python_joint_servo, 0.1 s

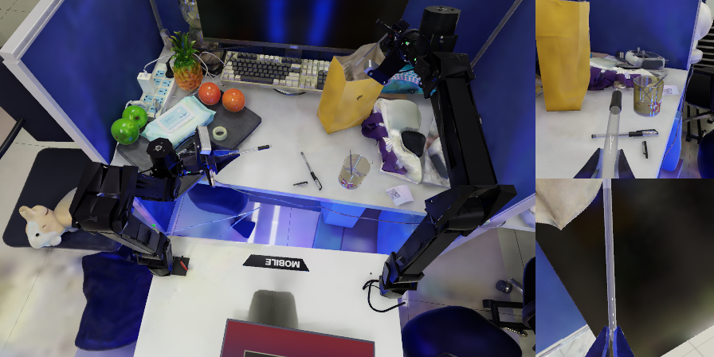R joints 7 97 108 -30 -5 -148, 520 -228 395, 91 19 -37, 2 86 51, 3. L joints -2 83 18 66 69 1, 276 136 177, 33 -94 0, -94 -33 2, 8. Camera -176 14 894, 47 3 -88, 9 -100 1
right.servo_j([0.126, 1.698, 1.883, -0.527, -0.089, -2.587])
right.gripper.move(0.003)
left.servo_j([-0.030, 1.457, 0.309, 1.158, 1.203, 0.012])
left.gripper.move(0.008)

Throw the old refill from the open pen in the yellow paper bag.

right.servo_j([0.133, 1.724, 1.899, -0.485, -0.077, -2.605])
right.gripper.move(0.000)
left.gripper.move(0.000)
